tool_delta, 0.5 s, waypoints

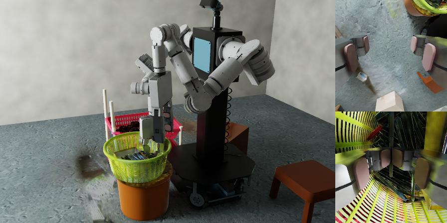R -83 944 1738, 0 100 1, -91 0 -40, 13. L -14 600 1335, 5 100 1, 40 -3 92, 102. Camera 1273, 0 34 94, 100 0 0

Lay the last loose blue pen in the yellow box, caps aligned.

R498528398500501485499 L500500500500500500500
